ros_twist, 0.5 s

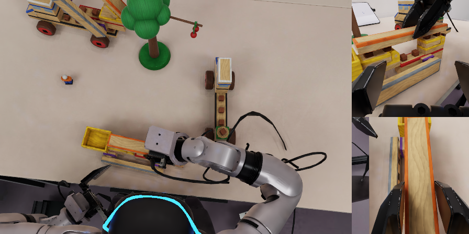R 221 47 88, 9 75 -65, 99 -14 -2, 31. L 138 113 80, 69 -72 -1, -72 -69 -1, 79. Camera 75 -31 917, 27 2 -96, 9 -100 0

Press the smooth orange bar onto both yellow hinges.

right_twist: {linear: {x: -0.010, y: 0.010, z: -0.001}, angular: {x: 0.01, y: 0.02, z: 0.06}}
right_gripper: {position: 0.000}
left_twist: {linear: {x: 0.000, y: 0.000, z: 0.000}, angular: {x: 0.00, y: 0.00, z: 0.00}}
left_gripper: {position: 0.080}
